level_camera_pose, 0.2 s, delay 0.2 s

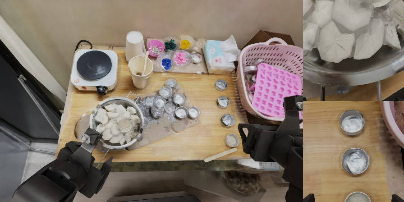R 280 385 99, 1 78 62, 100 1 -3, 57. L -102 452 42, 28 82 50, 87 0 -49, 65. Camera 511, 7 92 39, 100 -7 0
R570596275501578562600501497057 L475613260528582550587500451065

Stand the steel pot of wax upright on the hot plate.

R571594275501577564600500498058
